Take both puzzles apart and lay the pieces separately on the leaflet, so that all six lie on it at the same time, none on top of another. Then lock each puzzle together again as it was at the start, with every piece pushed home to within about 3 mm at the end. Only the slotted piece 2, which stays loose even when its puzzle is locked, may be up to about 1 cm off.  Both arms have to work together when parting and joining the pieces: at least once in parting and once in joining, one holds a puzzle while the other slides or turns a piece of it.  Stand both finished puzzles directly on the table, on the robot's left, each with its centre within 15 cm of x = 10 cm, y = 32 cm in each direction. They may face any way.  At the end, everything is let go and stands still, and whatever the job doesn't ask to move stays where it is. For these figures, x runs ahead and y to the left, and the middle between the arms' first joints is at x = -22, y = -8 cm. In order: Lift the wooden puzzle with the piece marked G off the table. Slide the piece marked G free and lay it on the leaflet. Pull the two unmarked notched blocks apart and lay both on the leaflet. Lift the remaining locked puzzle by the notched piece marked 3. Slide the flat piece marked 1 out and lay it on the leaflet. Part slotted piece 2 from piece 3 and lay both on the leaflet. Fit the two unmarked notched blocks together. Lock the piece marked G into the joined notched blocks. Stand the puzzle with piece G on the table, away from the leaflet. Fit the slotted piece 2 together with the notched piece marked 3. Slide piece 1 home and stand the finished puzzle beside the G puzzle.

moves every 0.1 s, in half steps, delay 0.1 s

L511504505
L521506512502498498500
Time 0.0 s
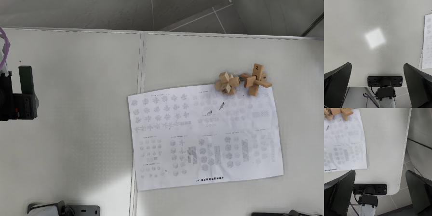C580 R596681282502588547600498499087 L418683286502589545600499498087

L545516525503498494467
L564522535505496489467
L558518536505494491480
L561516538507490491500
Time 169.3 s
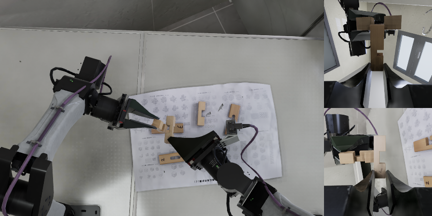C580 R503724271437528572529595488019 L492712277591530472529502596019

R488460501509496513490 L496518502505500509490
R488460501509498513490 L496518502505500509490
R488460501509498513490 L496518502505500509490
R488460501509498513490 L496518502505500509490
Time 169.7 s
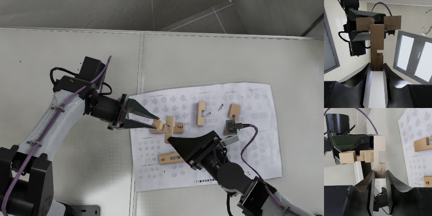C580 R503724270436528572529595488019 L492712277591530472529502596019

R488460501509498513490 L496518502505500509490
R488462501509498513490 L496516502505500509490
R490462503509498513490 L496512502505500508490
R490466503509498511490 L496508502
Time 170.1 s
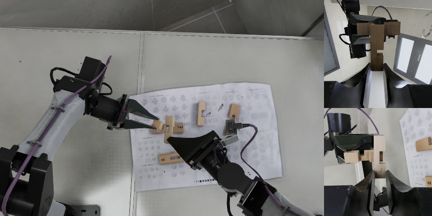C580 R502723270435526572527596489019 L492714277590533472529502596019

R492472503507500509490 L498504502
R494474503507500507490 L498502502
R494474503507500507490
R494474503507500507490
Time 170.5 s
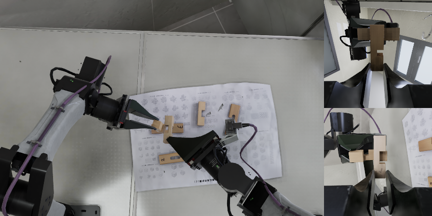C580 R502723270435526572526596490019 L492714277590534472529502596019

R494474503507500507490
R494474503507500507490
R494474503507500507490
R494474503507500507490
R496480500505500506490
R496486500
R498490500
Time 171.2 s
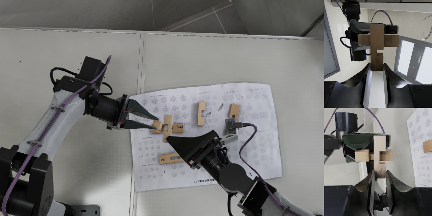C580 R501720271434522572524597492019 L492715277589535472529501596019

R498492500
R498492500
R498492500
R498492500
R498494500
R498494500
R498494500
R498494500
R498494500
R498494500
R498494500
R500494500
R498494500
R498494500
R498494500
R500494500
R500494500
R500494500
R498496500
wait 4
R500498502502500502490
R500500504504498504490
R501500506505498508490
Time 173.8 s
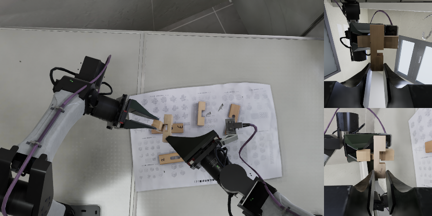C580 R501720271434522572523597492019 L492714277589535472529501596019

R501502508505498509490
R501510510505498509490
R503512506503498508490
R504514504503498506490
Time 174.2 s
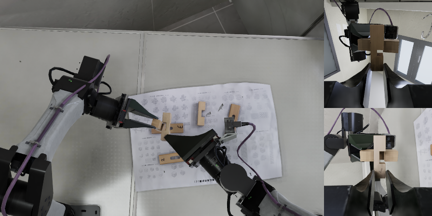C580 R499718272432516572519598496019 L492714278590534473529501596019

R508516501 L502504498
R510518501 L500506498
R510518497 L500506498
R509520493 L500506498
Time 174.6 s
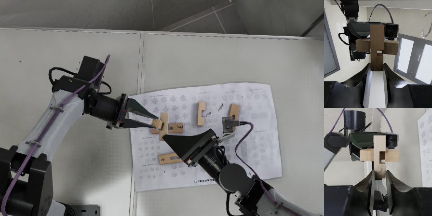C580 R499718272432515572518598497019 L492713278590533473528501596019

R509520491 L500506498
R509520491 L500508498
R509520495 L500508498
R510520497 L500508500
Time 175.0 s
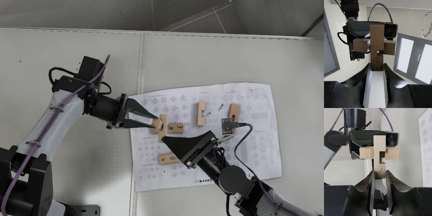C580 R498718270432514572518598497019 L492713278590533473528501596019

R510520497 L500508500
R512520497 L500508500
R510520497 L500508500
R512520497 L500508500
R512520497 L500508500
R512520497 L500508500
R510518499 L500506500
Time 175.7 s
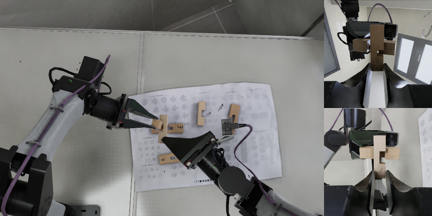C580 R498718270432514572518598497019 L492714277590533473529501596019

R510518499 L500506500
R510516501 L500504502
R508516501
R508516501
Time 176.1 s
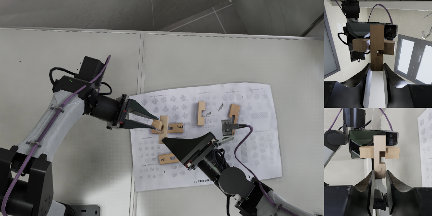C580 R499719270432514572518598497019 L492714277590534472529501596019

R508516501
R508516501
R508514501
R508514501
R506512501
R504512504
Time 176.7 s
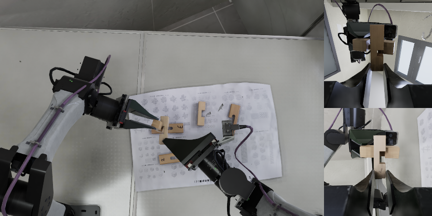C580 R499719269432514572517598498019 L492714277589535472529501596019

R504512504
R504512502
R506512503
R506510503
